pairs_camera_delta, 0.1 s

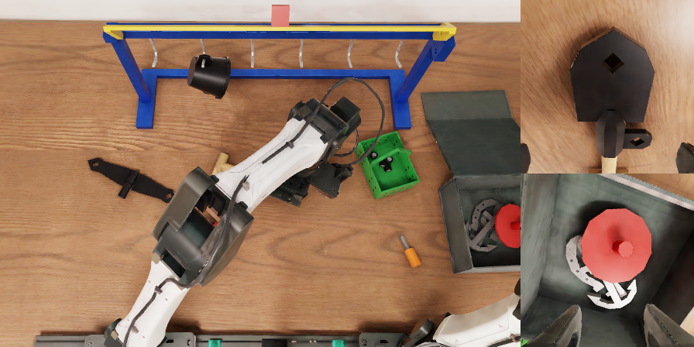R 511 62 785, 0 33 94, 36 88 -31, 40. L 51 5 879, -19 25 95, -32 90 -31, 89. Camera 898, 0 -34 -94

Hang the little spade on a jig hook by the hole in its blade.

R: position x=-33 y=+6 z=+0 rotation rx=+0.1 ry=+0.6 rz=-7.2 grip=+1 | L: position x=-3 y=+9 z=+18 rotation rx=-0.4 ry=+0.1 rz=+0.4 grip=-1
